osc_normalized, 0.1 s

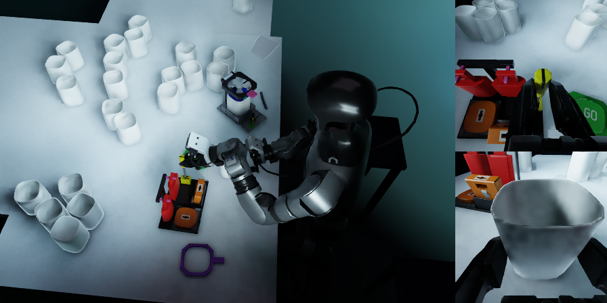R 276 -31 39, 84 46 -30, 48 -88 0, 72. L 394 76 136, 85 18 -50, 21 -98 0, 16. Camera 58 608 1090, 20 -53 -83, -94 -35 0

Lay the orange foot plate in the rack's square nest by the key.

[0.000, 0.000, 0.000, 0.000, 0.000, 0.000, -0.49, -0.001, 0.002, 0.005, 0.000, 0.000, 0.000, 0.99]
